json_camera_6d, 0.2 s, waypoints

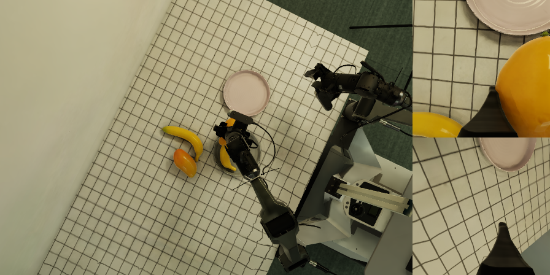R 366 -202 1258, -50 -22 84, -60 -61 -51, 46. L 94 -28 1332, 0 -28 96, 92 39 12, 62. Camera 1435, 0 -6 -100
{"right": {"position": [0.366, -0.202, 1.258], "rotation": [-0.626, 0.761, -0.172, -0.602, -0.611, -0.514], "gripper": 0.046}, "left": {"position": [0.094, -0.028, 1.332], "rotation": [0.402, -0.879, -0.256, 0.916, 0.385, 0.115], "gripper": 0.062}}

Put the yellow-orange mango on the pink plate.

{"right": {"position": [0.366, -0.202, 1.258], "rotation": [-0.626, 0.761, -0.172, -0.602, -0.611, -0.514], "gripper": 0.047}, "left": {"position": [0.116, -0.063, 1.331], "rotation": [0.401, -0.875, -0.271, 0.916, 0.381, 0.126], "gripper": 0.056}}
